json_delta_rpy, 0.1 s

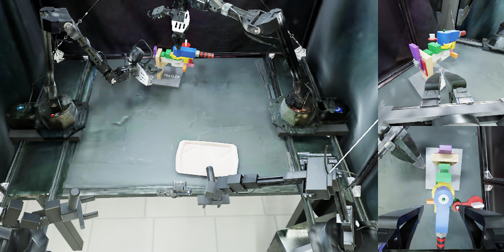R 257 -6 213, 1 14 -99, 99 -15 -1, 59. L 214 91 105, 54 -81 -22, -83 -56 3, 0. Camera -883 -16 1017, 65 -2 -76, -2 -100 0

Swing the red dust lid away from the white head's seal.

{"right": {"position": {"x": -5.8, "y": -10.7, "z": 2.8}, "grip": 1.00}}
